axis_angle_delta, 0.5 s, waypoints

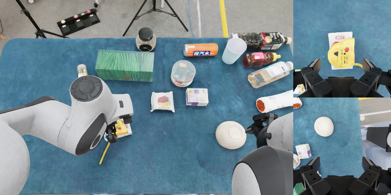R 335 -253 328, 3 0 -100, -100 2 -3, 85. L 395 138 106, 0 0 -100, -93 -38 0, 85. Camera 235 -21 839, 36 7 -93, 15 -99 -1

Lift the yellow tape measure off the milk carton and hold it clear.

left position: 0.2 -0.2 -4.8; rotation: 0.66 -0.33 0.67 0.1; gripper: 4.5
